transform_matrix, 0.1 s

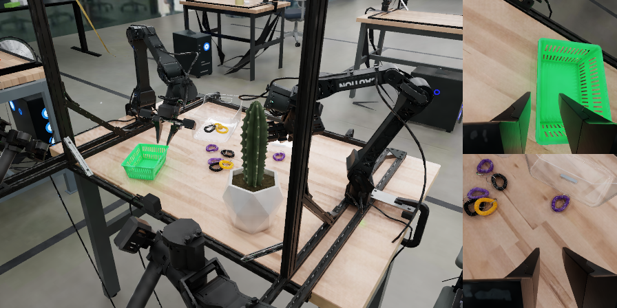R -22 -220 155, 35 45 -82, 80 -60 1, 24. L -187 153 104, -56 -13 -82, -47 86 18, 28. Camera -941 -711 695, 69 53 -50, 61 -80 0
right matrix: 0.484 0.803 0.348 -0.022 0.664 -0.596 0.452 -0.220 0.570 0.012 -0.821 0.155; gripper: 0.024
left matrix: -0.683 -0.475 -0.556 -0.187 -0.489 0.862 -0.135 0.153 0.543 0.180 -0.820 0.104; gripper: 0.028

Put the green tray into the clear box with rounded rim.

right matrix: 0.484 0.802 0.350 -0.022 0.663 -0.597 0.452 -0.220 0.571 0.013 -0.821 0.155
left matrix: -0.687 -0.462 -0.561 -0.191 -0.477 0.869 -0.132 0.152 0.548 0.177 -0.818 0.102; gripper: 0.029
